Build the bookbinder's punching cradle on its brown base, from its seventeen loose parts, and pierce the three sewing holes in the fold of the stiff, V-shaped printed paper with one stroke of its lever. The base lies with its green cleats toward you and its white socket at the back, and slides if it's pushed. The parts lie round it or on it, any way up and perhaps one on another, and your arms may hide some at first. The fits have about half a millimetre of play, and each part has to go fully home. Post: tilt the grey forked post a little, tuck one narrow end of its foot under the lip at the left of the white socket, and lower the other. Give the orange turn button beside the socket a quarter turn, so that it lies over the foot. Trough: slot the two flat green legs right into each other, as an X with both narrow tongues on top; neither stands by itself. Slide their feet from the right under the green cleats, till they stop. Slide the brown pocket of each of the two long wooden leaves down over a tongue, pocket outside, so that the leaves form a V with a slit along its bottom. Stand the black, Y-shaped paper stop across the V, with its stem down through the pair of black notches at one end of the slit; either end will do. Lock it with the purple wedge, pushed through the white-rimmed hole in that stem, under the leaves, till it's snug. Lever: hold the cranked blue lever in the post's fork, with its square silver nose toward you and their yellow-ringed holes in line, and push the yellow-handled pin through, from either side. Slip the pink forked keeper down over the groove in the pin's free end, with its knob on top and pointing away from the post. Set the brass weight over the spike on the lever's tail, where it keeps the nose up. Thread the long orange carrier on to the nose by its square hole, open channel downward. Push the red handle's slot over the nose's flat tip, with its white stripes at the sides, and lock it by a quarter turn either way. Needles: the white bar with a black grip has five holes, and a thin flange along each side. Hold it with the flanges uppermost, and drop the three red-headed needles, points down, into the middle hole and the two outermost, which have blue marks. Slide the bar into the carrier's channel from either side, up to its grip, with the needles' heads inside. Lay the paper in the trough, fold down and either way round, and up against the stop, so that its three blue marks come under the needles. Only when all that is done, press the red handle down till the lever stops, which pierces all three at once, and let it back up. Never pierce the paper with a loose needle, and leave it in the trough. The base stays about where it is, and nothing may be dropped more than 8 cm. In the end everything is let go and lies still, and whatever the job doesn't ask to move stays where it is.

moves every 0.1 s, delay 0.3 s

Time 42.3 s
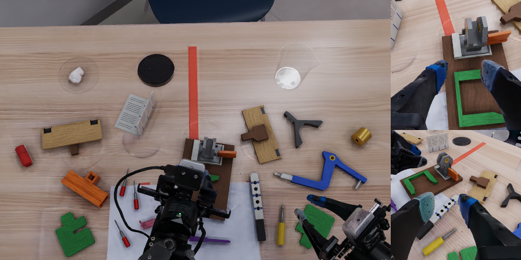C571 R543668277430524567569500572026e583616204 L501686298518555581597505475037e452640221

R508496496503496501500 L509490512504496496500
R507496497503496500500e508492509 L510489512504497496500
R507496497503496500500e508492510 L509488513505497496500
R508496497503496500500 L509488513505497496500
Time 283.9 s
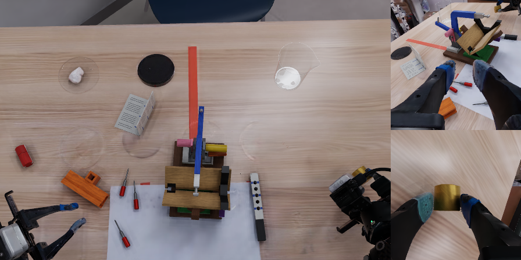C571 R580696295506562578556434549029e582620222 L454666273586511550548514414019e414615220

R502493499496485486490
R502493500496486486490
R501493500496486486490
R502494499496486486490
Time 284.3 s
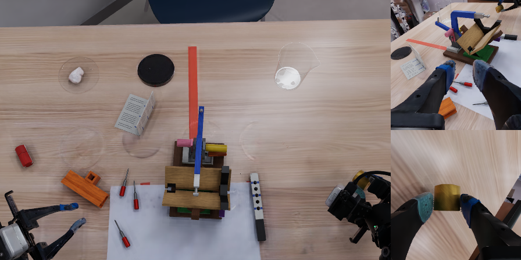C571 R580696293501568573532430564029e585616223 L454666273586511550548514414019e414615220

R502493499496486486490
R503494499496487485490
R502494499496487485490
R501494499496487486490
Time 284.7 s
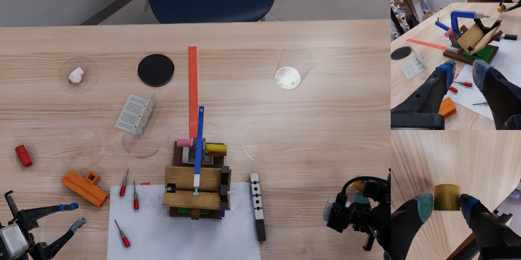C571 R580696289501575567502433575029e587613225 L454666273586511550548514414019e414615220

R502494499497487486490
R503494499497487485490
R503494499497487484490
R502494499497487485490
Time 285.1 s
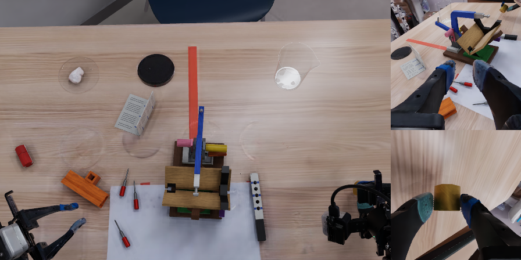C571 R579696287504579561475441577029e588610225 L454666273586511550548514414019e414615220

R502494499497487485490
R503494498498487484490e501499496
R502494499498487484490e500500495
R501496497498488485490
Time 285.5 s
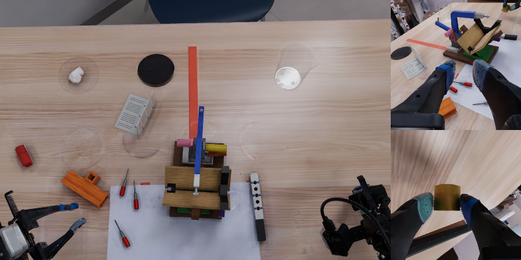C571 R579695284510581557450454574029e589609226 L454666273586511550548514414019e414615220

R500497496498488486490
R499497496498487485490
R500497496498487484490
R499496498499487485490
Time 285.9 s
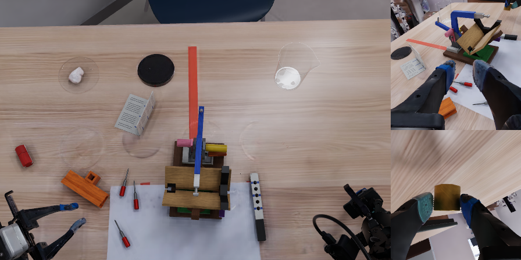C571 R580694282517580557429470564029e589609225 L454666273586511550548514414019e414615220

R499496502501492491490
R500496504502498497490e499502496
R502495506e500501496
R502497503
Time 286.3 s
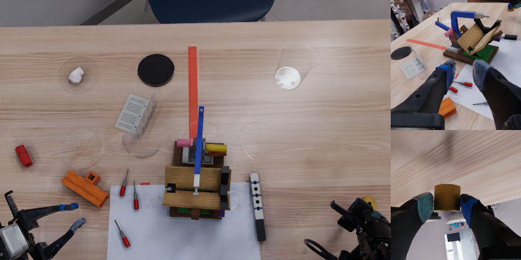C571 R580695279523579557416487552029e588610225 L454666273586511550548514414019e414615220

R501498502
R501497503
R501498502
R501498503
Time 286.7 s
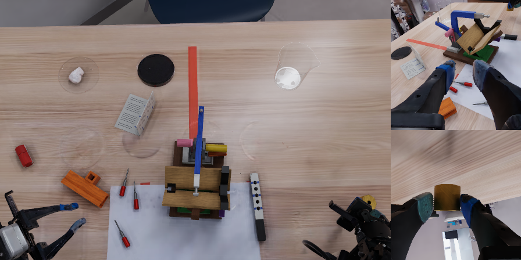C571 R580694279523578558416486553029e588610224 L454666273586511550548514414019e414615220

R501498502
R501499502
hold
R500499498499494494490
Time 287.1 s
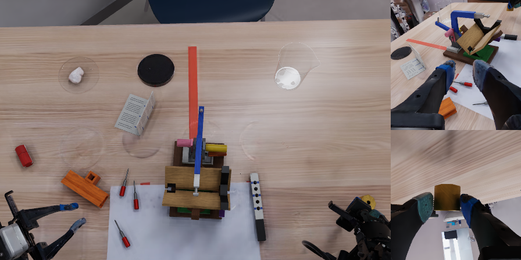C571 R580694280523578558416486552029e588610224 L454666273586511550548514414019e414615220

R501499495498489488490
R499503494498491489490
R500506495499495493490
R500505498500497496490
R502506499
R502507499
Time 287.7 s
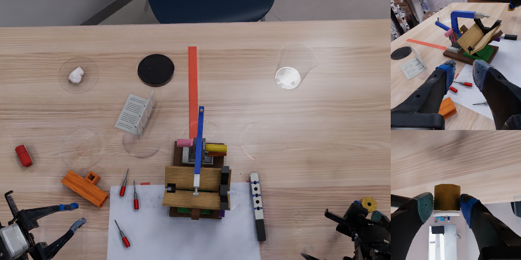C571 R580694278526576559410498543029e588611225 L454666273586511550548514414019e414615220

R500506500
R500504499
R500502500
hold
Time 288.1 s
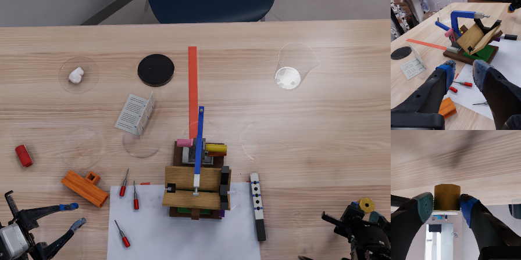C571 R580696278528576560409501541029e587612225 L454666273586511550548514414019e414615220

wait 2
R501505499501501499490
R501508499502502499490
R500510498502502499490
R501510496501502499490
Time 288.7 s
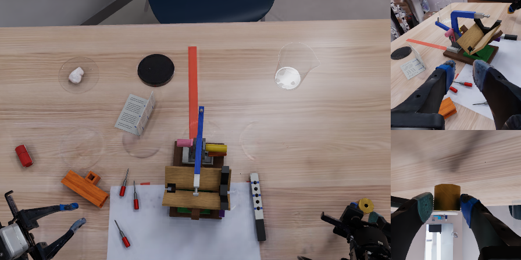C571 R580697279528575560409501542029e586614225 L454666273586511550548514414019e414615220

R502507496
R501506496
R501507498
R500508497500500499490
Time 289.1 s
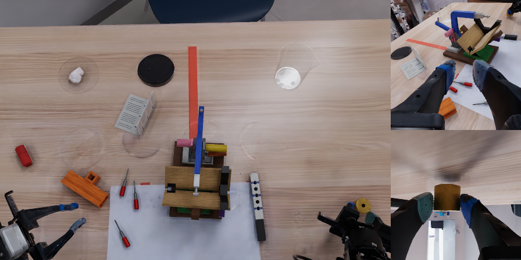C571 R580700279530573562410501543029e584617225 L454666273586511550548514414019e414615220

R500505497
R500502497
R500502497
R500502497
